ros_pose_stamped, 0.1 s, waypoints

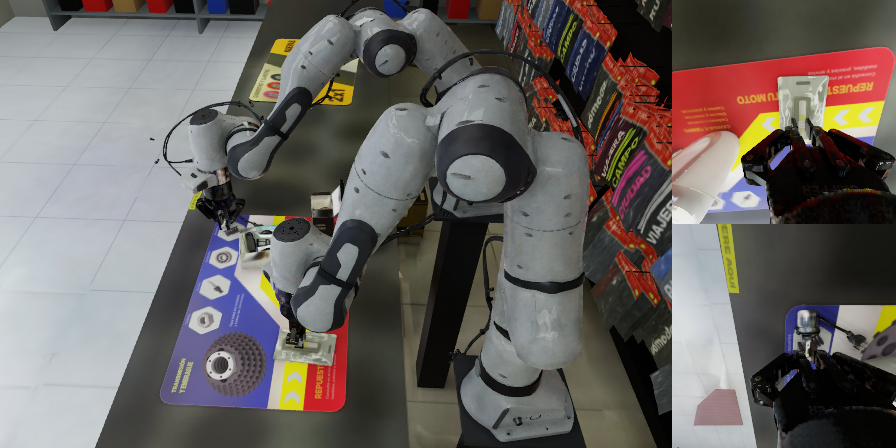R 668 -146 28, 0 0 -100, -100 -4 0, 16. L 420 221 24, 0 0 -100, 10 99 0, 20. Camera 305 888 993, 4 -74 -68, -100 -5 0
right_pose: {position: {x: 0.6678, y: -0.1462, z: 0.0276}, orientation: {x: -0.720, y: 0.694, z: 0.002, w: 0.001}}
right_gripper: {position: 0.0160}
left_pose: {position: {x: 0.4198, y: 0.2205, z: 0.0243}, orientation: {x: 0.051, y: 0.999, z: -0.001, w: 0.002}}
left_gripper: {position: 0.0197}

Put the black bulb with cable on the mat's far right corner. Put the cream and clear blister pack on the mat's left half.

right_pose: {position: {x: 0.6672, y: -0.1464, z: 0.0267}, orientation: {x: -0.721, y: 0.693, z: 0.002, w: 0.002}}
right_gripper: {position: 0.0423}
left_pose: {position: {x: 0.4198, y: 0.2205, z: 0.0243}, orientation: {x: 0.054, y: 0.999, z: -0.001, w: -0.003}}
left_gripper: {position: 0.0441}
